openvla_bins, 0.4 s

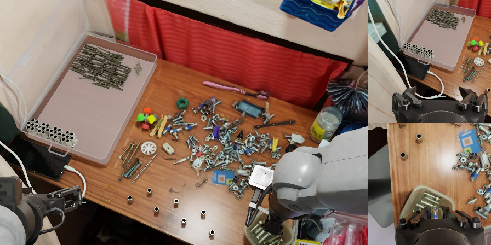R 192 233 875, 0 48 88, 41 -80 44, 20. L -255 129 752, -5 -10 99, 100 -3 5, 89. Camera 914, 0 -49 -87

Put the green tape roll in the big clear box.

133 110 109 128 128 128 137 128 128 128 128 128 128 255
